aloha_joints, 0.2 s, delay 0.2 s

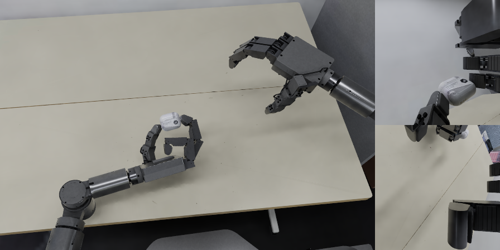R joints -64 48 -139 114 147 7 83, 500 -194 239, 0 42 -91, -96 -24 -11, 122, tips -61 -30 152, -103 -170 146, -76 -186 143, -6 -90 64. L joints -91 -90 -78 83 -87 -66 33, 466 43 154, 97 8 23, 0 -95 31, 43, tips -57 84 127, -68 144 127, -38 151 126, -11 105 32. Camera 58 47 887, 48 -6 -88, -12 -99 0
[-1.593, -1.570, -1.362, 1.456, -1.526, -1.146, 0.572, 0.34, -0.057, 0.084, 0.127, -0.068, 0.144, 0.127, -0.038, 0.151, 0.126, -0.011, 0.105, 0.032, -1.123, 0.843, -2.421, 1.991, 2.574, 0.123, 1.441, 0.98, -0.061, -0.030, 0.152, -0.103, -0.170, 0.146, -0.076, -0.186, 0.143, -0.006, -0.090, 0.064]

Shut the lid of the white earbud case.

[-1.585, -1.561, -1.363, 1.500, -1.506, -1.146, 0.433, 0.33, -0.057, 0.084, 0.127, -0.069, 0.145, 0.128, -0.037, 0.150, 0.126, -0.011, 0.105, 0.032, -1.145, 0.826, -2.364, 1.940, 2.563, 0.043, 1.462, 1.00, -0.061, -0.030, 0.152, -0.104, -0.171, 0.146, -0.076, -0.186, 0.143, -0.006, -0.090, 0.065]
